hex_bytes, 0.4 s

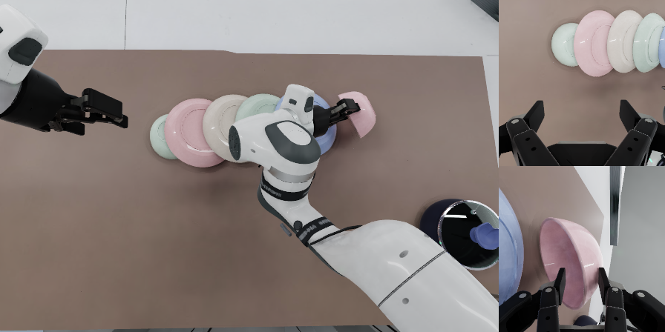R 270 645 249, 84 41 35, 38 -91 16, 42. L -246 463 147, 26 96 1, 96 -26 6, 88. Camera 755, 2 99 17, 100 -2 0

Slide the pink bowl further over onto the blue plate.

7FA7BB73E8B88018069AA800800800800800800002
